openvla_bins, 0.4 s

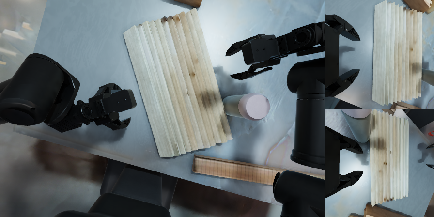R 229 -145 589, -39 6 92, -26 -97 -5, 62. L -131 -14 619, 31 -13 94, 29 96 4, 94. Camera 688, 2 3 -100

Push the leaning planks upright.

126 128 130 126 129 123 165 128 129 127 128 128 128 255
